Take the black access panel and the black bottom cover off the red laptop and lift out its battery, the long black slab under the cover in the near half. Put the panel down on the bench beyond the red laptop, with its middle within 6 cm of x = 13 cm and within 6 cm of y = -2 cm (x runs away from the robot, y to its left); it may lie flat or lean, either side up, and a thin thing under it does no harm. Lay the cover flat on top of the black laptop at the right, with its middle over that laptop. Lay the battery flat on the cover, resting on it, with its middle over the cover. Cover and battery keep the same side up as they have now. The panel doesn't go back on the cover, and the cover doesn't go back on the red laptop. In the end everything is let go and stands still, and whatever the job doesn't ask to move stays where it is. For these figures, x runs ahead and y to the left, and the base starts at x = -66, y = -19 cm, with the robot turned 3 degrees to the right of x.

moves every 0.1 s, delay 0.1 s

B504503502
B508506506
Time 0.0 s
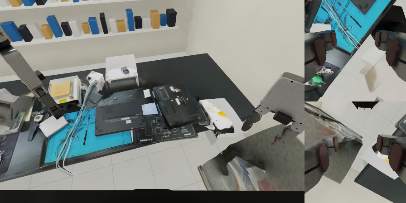C550 R613639319501600496428503570101e677553283 L393625343505599491575490434102e362583316 E500550

R501502499 B512508510
B515510512
B516511513
B516511514
B516511514
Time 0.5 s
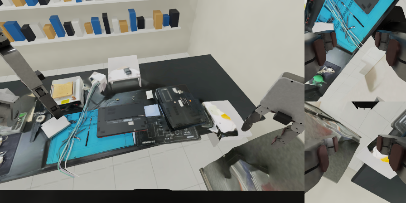C550 R612641322501600496428503569101e676556287 L391628345505599491575490435102e361585317 E500550

B516511514
B516511515
B516512515
B516512515
B516512515
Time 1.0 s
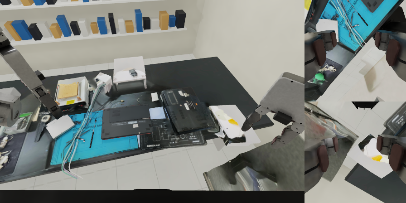C550 R607642320501600496428503569101e672556284 L386628342505599491575490435102e356586314 E500550

B515511515
B515511514
B515511514
B516511514
B516511515
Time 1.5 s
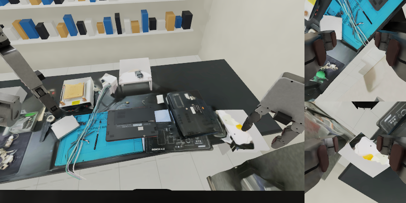C550 R614641323501600496428503569101e679556287 L394628346505599491575490435102e364585318 E500550

B516511515
B516511515
B516511515
B516511515
B516511515
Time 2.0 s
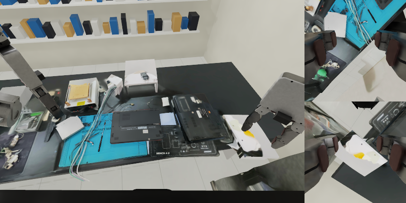C550 R613641320501600496428503569101e678555284 L393627344505599491575490435102e362585316 E500550

B516511515
B516511515
B516511515
B516511515
B516511515
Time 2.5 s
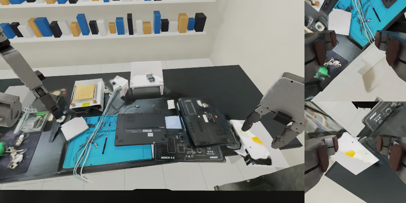C550 R609644318500600496429503571101e673558281 L389630345505599491574490433102e358588318 E500550

B516511514
B516511515
B516511514
B516511515
B516511515
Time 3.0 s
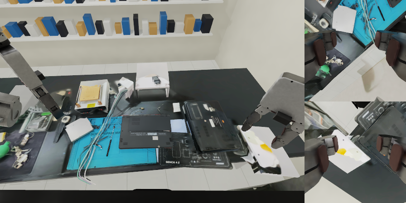C550 R612638318501600496428503569101e676552283 L391624341505599491575490435102e361581313 E500550

B516511515
B512509511
B507506508
B504503505
hold
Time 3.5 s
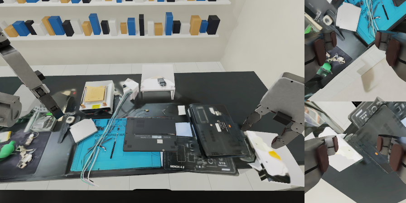C549 R615637323501600496428503569101e680551287 L395623347505599491575490435102e365581319 E500550

hold
hold
hold
hold
R493501504501502500485 L507503501500502500488
R486502508501503500485 L515505503500504500488
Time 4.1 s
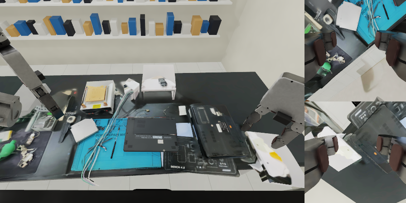C549 R615637324500600496429503570092e679551288 L395623347505599491575491434095e365581320 E500550

R478503513502506500487 L524508504501507501491e498493502
R471504517503509500489 L531510505501510501491e499492503
R463505521503512500489 L536513506501514501489
R458507524504515500489e470495531 L542516508502516501490
R452509526505516499488e464494534 L550519509502519502490
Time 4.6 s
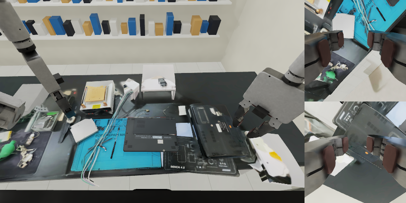C549 R601639333500600501444499583054e670552299 L411629350502600493561493421069e370580322 E500550

R450510528505517499489 L554521509501521502490
R445512530506517500488 L557525509501521501490
R443515531506518499491 L559527510502521501490
R442518530505517499505 L557530509502520502500
R443521529505516500500 L555533508501519502500
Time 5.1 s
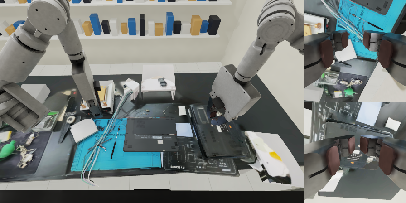C549 R573646350504599512477490597025e645553317 L441642357497600497526497403048e389582326 E500550

R448527526504515500500 L550537507501517501500
R453532523503513500500 L544540507501515501500e536517494
R464538517502509500500 L531543504501511501500e529522491
R473542511502507499500 L524545501500508501500
R485541505501504499500 L513542500500505501500
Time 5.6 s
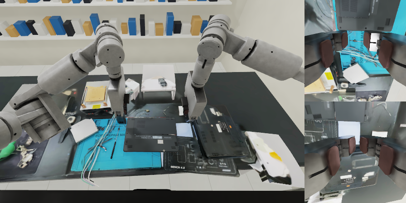C549 R549662364508598517501482598022e620561326 L465663361496600500498500400049e406588325 E500550

R493537501 L505537500
R498528499 L501528499e505522489
R500521499 L499521498e506521489
R500511499 L502511497
R500503499 L501503499
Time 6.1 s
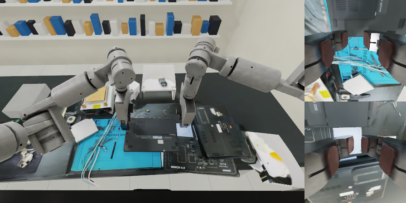C549 R546678365509598517504482598026e616570325 L466678361494600500496500400049e409597320 E500550

hold
hold
hold
hold
hold
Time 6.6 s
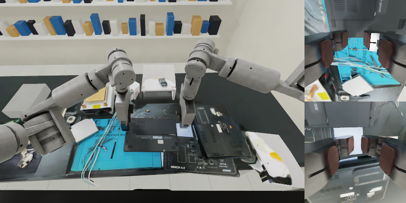C549 R546678365509598517504482598028e615570325 L467679360494600500496500400049e409598320 E500550

hold
hold
hold
hold
R500500500500501500505
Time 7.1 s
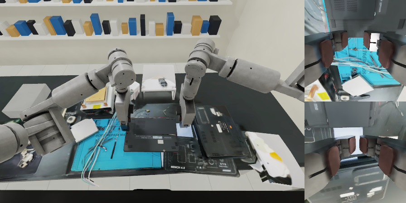C549 R546678365509598517504482598022e615570325 L467679360494600500496500400049e409598320 E500550

hold
hold
hold
hold
hold
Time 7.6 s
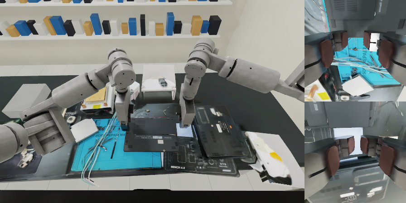C549 R546678365509598517504482598023e615570325 L467679360494600500496500400049e409598320 E500550

hold
hold
hold
hold
hold
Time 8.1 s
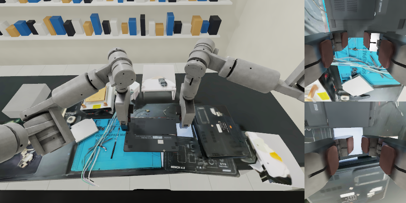C549 R546678365509598517504482598028e615570325 L467679360494600500496500400049e409598320 E500550

hold
hold
hold
hold
hold
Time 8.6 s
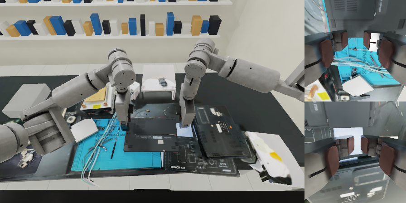C549 R546678365509598517504482598027e615570325 L467679360494600500496500400049e409598320 E500550

hold
hold
hold
hold
hold
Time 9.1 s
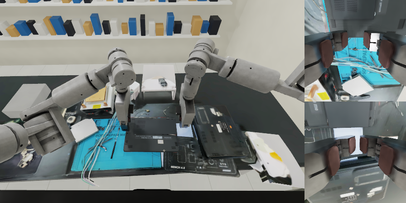C549 R546678365509598517504482598022e615570325 L467679360494600500496500400049e409598320 E500550

hold
hold
hold
hold
hold
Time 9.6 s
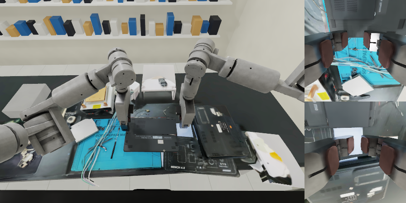C549 R546678365509598517504482598025e615570325 L467679360494600500496500400049e409598320 E500550

hold
hold
hold
hold
hold
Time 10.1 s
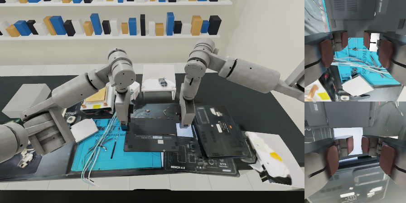C549 R546678365509598517504482598029e615570325 L467679360494600500496500400049e409598320 E500550

hold
hold
hold
hold
hold
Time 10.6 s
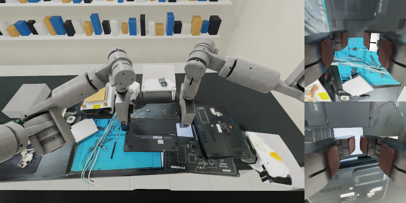C549 R546678365509598517504482598025e615570325 L467679360494600500496500400049e409598320 E500550

hold
hold
hold
hold
hold
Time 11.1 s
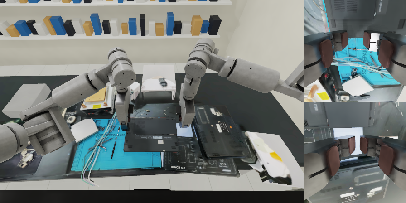C549 R546678365509598517504482598022e615570325 L467679360494600500496500400049e409598320 E500550

hold
hold
hold
hold
hold
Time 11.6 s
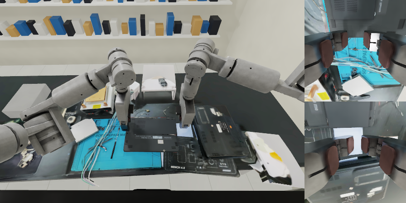C549 R546678365509598517504482598026e615570325 L467679360494600500496500400049e409598320 E500550

hold
hold
hold
hold
hold
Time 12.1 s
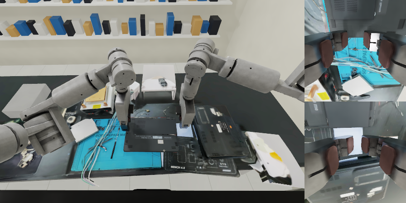C549 R546678365509598517504482598029e615570325 L467679360494600500496500400049e409598320 E500550

hold
hold
hold
hold
hold
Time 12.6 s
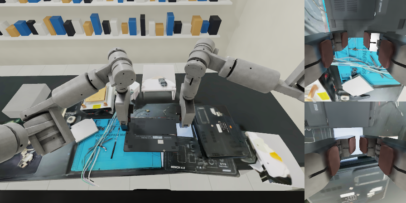C549 R546678365509598517504482598023e615570325 L467679360494600500496500400049e409598320 E500550

hold
hold
hold
hold
hold
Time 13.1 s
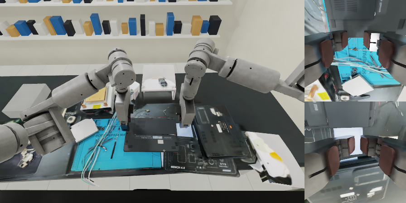C549 R546678365509598517504482598023e615570325 L467679360494600500496500400049e409598320 E500550

hold
hold
hold
hold
hold
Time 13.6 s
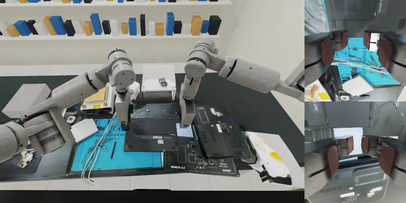C549 R546678365509598517504482598028e615570325 L467679360494600500496500400049e409598320 E500550

hold
hold
hold
hold
hold
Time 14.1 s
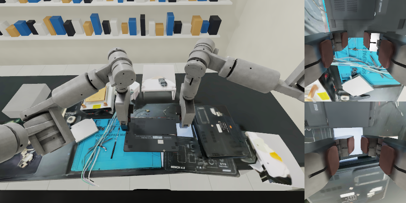C549 R546678365509598517504482598027e615570325 L467679360494600500496500400049e409598320 E500550

hold
hold
hold
hold
hold
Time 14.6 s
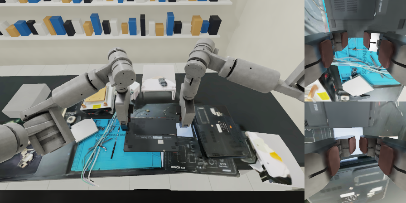C549 R546678365509598517504482598022e615570325 L467679360494600500496500400049e409598320 E500550

hold
hold
hold
hold
hold
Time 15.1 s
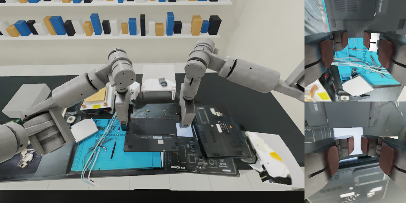C549 R546678365509598517504482598025e615570325 L467679360494600500496500400049e409598320 E500550

hold
hold
hold
R499502501 L505498500
R498504502 L510497501
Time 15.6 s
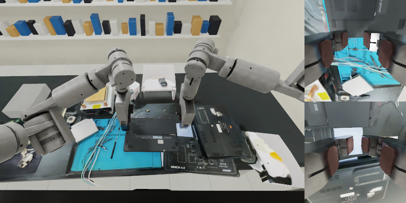C549 R546678365509598517504482598029e615570325 L467679360494600500496500400049e409598320 E500550

R498508501 L508503501
R498511500 L504509500
R498509500 L503509499e507509494
R498506500 L503507499e508509494
R498505500 L505505498
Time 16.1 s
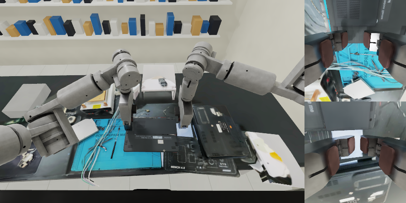C549 R545682366509598517505482598026e614572325 L471681362495600501496500400049e412599319 E500550

R498504499 L503504500
R498503499 L501503500
R498502500 L500503500
R498501500 L500503500
R498500500 L500503500
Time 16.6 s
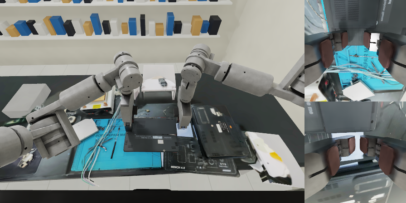C549 R544684366509598517505482598022e613573325 L471683361495600500496500400049e414600318 E500550

Le504505497
Le504504497
hold
hold
hold
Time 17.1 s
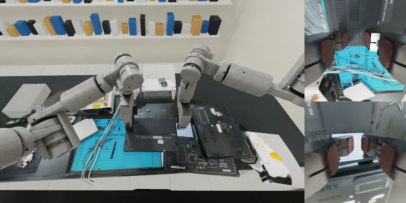C549 R544684366509598517505482598026e613573325 L471683362495600501495500400048e415601318 E500550

hold
hold
hold
hold
hold
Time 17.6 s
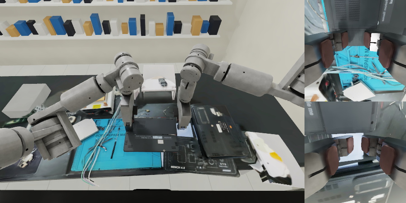C549 R544684366509598517505482598029e613573325 L471683362495600501495500400048e415601318 E500550

hold
hold
hold
hold
hold
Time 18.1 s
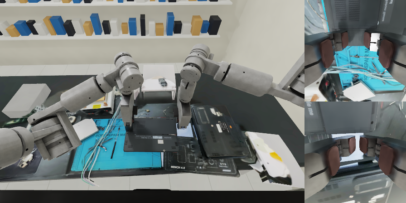C549 R544684366509598517505482598023e613573325 L471683362495600501495500400048e415601318 E500550

hold
hold
hold
hold
hold
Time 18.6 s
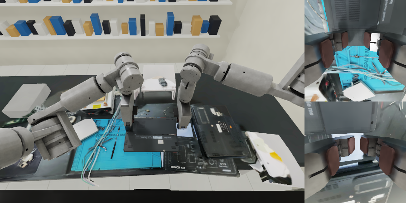C549 R544684366509598517505482598023e613573325 L471683362495600501495500400048e415601318 E500550

hold
hold
hold
hold
hold
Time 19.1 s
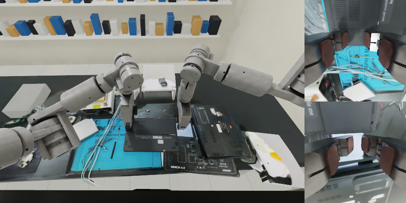C549 R544684366509598517505482598028e613573325 L471683362495600501495500400048e415601318 E500550

hold
hold
hold
hold
hold
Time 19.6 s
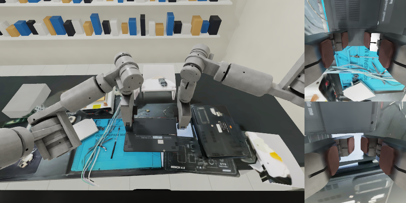C549 R544684366509598517505482598027e613573325 L471683362495600501495500400048e415601318 E500550

hold
hold
hold
hold
hold
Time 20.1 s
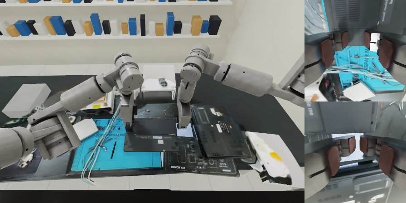C549 R544684366509598517505482598022e613573325 L471683362495600501495500400048e415601318 E500550

hold
hold
hold
hold
hold
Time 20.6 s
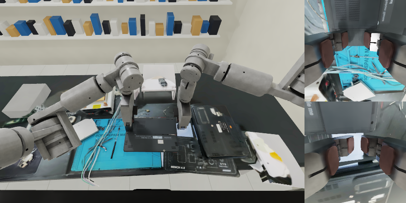C549 R544684366509598517505482598025e613573325 L471683362495600501495500400048e415601318 E500550

hold
hold
hold
hold
hold
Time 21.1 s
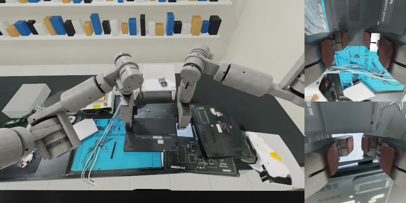C549 R544684366509598517505482598029e613573325 L471683362495600501495500400048e415601318 E500550

hold
hold
hold
hold
hold
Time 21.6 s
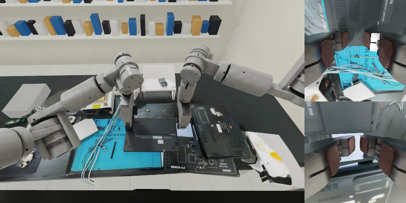C549 R544684366509598517505482598025e613573325 L471683362495600501495500400048e415601318 E500550

hold
hold
hold
hold
hold
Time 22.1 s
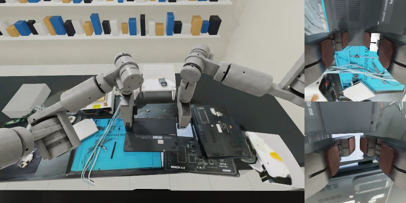C549 R544684366509598517505482598022e613573325 L471683362495600501495500400048e415601317 E500550

hold
hold
R499501500500499500500 L500500497
R498501500 L501501495
R498501500 L501502497
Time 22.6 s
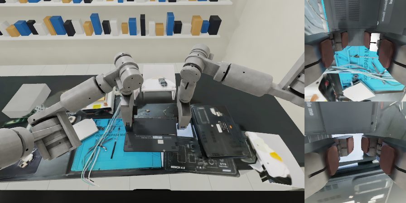C549 R543684366509598517504482598027e612573325 L471683361495600501496501400049e415601317 E500550

R499501500 L501502499
hold
hold
hold
hold
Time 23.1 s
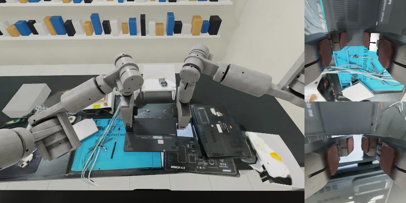C549 R543684366509598518504482598029e612573325 L472683361495600501496501400048e415602317 E500550

hold
hold
hold
hold
hold
